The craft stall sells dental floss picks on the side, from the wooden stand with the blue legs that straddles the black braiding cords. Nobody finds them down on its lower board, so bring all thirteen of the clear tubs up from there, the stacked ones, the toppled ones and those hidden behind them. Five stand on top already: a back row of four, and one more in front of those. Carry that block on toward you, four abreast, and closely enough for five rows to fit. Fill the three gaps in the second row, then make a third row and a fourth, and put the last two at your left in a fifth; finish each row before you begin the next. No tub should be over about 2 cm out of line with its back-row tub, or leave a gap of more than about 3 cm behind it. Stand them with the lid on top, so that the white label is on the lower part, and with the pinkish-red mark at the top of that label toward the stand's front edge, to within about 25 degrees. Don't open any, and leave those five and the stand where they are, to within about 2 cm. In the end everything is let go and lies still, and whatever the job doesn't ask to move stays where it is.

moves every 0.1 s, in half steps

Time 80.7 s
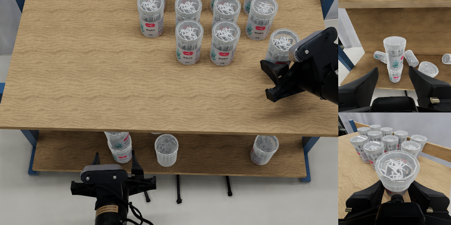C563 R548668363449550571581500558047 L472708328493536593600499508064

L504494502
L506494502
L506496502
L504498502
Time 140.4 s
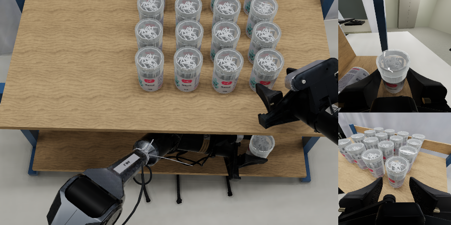C563 R547664347457548577588501548060 L551725339594535502502498400048

R516502411501500492500 L433472481502498498490
R510516410503500492500 L436474474502496496490
R504526414505500492500 L445474458502488494490
R501530418507500492500 L450472445502482496490
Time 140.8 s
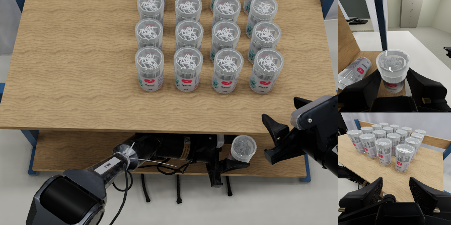C563 R548666334459549577587497548060 L542723335593536505506498400048

R503530430508502495500 L457474447504480496490
R502534440510500495539 L462470445504474500490
R502538446510500495539 L462466437504470502490
R501534456510498497524 L468466442502472502490
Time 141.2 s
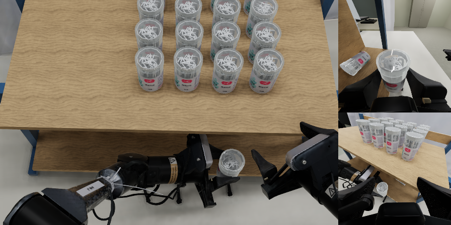C563 R547673323460547579587492549095 L534720326591537519521499402048

R500538466508498497500 L469458452502474502490
R500544474508498497500 L467452460500472504490
R497550484508498497500 L464440468498470506490
R499554492510498497500 L464434474498468506490
